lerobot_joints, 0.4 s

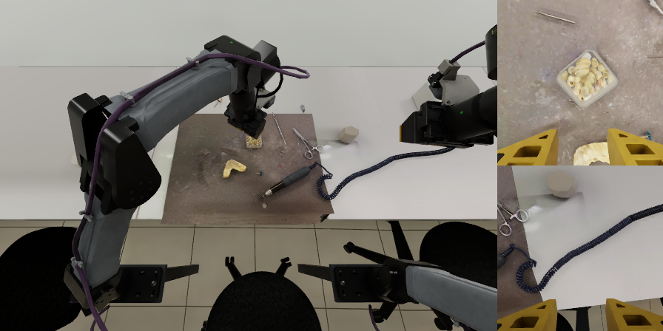R joints -6 78 80 -75 0 1, 277 -342 215, 29 -3 -96, -12 -99 0, 29. L joints -39 137 128 -74 0 -4, 385 0 87, 11 -9 -99, -58 -82 1, 29. Camera 55 0 555, 42 0 -91, 0 -100 0
{"right_j1.pos": -6.3, "right_j2.pos": 78.3, "right_j3.pos": 80.0, "right_j4.pos": -74.7, "right_j5.pos": 0.2, "right_j6.pos": 0.6, "right_grip.pos": 31, "left_j1.pos": -38.9, "left_j2.pos": 136.5, "left_j3.pos": 128.3, "left_j4.pos": -73.8, "left_j5.pos": 0.0, "left_j6.pos": -3.6, "left_grip.pos": 31}

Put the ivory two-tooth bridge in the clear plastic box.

{"right_j1.pos": -6.3, "right_j2.pos": 78.3, "right_j3.pos": 80.0, "right_j4.pos": -74.7, "right_j5.pos": 0.2, "right_j6.pos": 0.6, "right_grip.pos": 32, "left_j1.pos": -38.8, "left_j2.pos": 132.9, "left_j3.pos": 127.4, "left_j4.pos": -74.5, "left_j5.pos": 0.3, "left_j6.pos": -3.1, "left_grip.pos": 32}
